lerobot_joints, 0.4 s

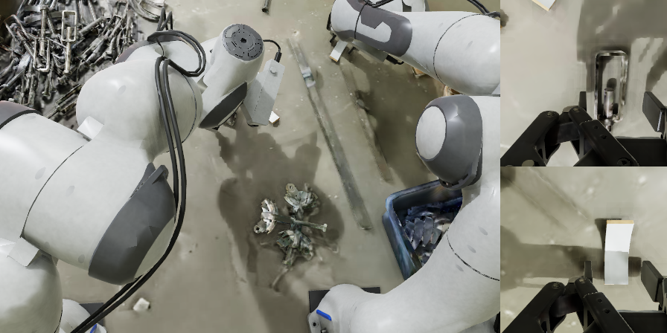R joints -4 39 0 -100 -2 139 29, 661 -350 15, -1 0 -100, 54 84 -1, 51. L joints -25 27 -10 -122 9 149 -112, 467 -22 23, 0 0 -100, -94 34 0, 58. Camera 111 122 1046, 21 -20 -96, -5 -98 20
{"right_j1.pos": -4.2, "right_j2.pos": 39.4, "right_j3.pos": 0.2, "right_j4.pos": -100.3, "right_j5.pos": -1.8, "right_j6.pos": 139.3, "right_j7.pos": 28.7, "right_grip.pos": 58, "left_j1.pos": -24.7, "left_j2.pos": 27.3, "left_j3.pos": -9.5, "left_j4.pos": -122.1, "left_j5.pos": 9.0, "left_j6.pos": 149.3, "left_j7.pos": -112.5, "left_grip.pos": 66}

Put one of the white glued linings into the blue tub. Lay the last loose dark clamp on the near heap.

{"right_j1.pos": -4.2, "right_j2.pos": 39.4, "right_j3.pos": 0.2, "right_j4.pos": -100.6, "right_j5.pos": -1.8, "right_j6.pos": 140.0, "right_j7.pos": 28.9, "right_grip.pos": 58, "left_j1.pos": -25.4, "left_j2.pos": 28.9, "left_j3.pos": -8.8, "left_j4.pos": -120.5, "left_j5.pos": 9.3, "left_j6.pos": 149.4, "left_j7.pos": -113.2, "left_grip.pos": 66}
